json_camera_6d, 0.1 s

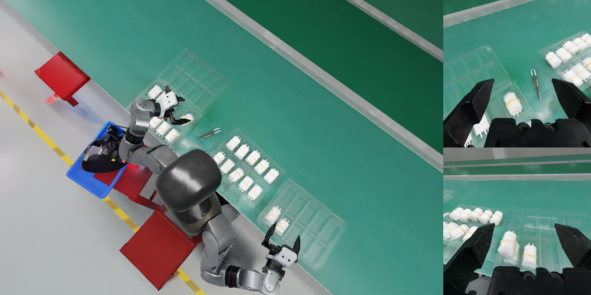R 217 283 792, 47 -73 49, 86 51 -7, 82. L -136 -142 891, 78 -8 62, 28 93 -24, 82. Camera 1009, 0 -24 -97
{"right": {"position": [0.217, 0.283, 0.792], "rotation": [0.198, -0.451, -0.870, 0.859, 0.508, -0.068], "gripper": 0.082}, "left": {"position": [-0.136, -0.142, 0.891], "rotation": [0.557, -0.366, -0.746, 0.285, 0.927, -0.242], "gripper": 0.082}}

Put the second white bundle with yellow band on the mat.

{"right": {"position": [0.213, 0.278, 0.794], "rotation": [0.190, -0.470, -0.862, 0.873, 0.482, -0.071], "gripper": 0.082}, "left": {"position": [-0.134, -0.140, 0.893], "rotation": [0.557, -0.366, -0.746, 0.285, 0.927, -0.242], "gripper": 0.082}}
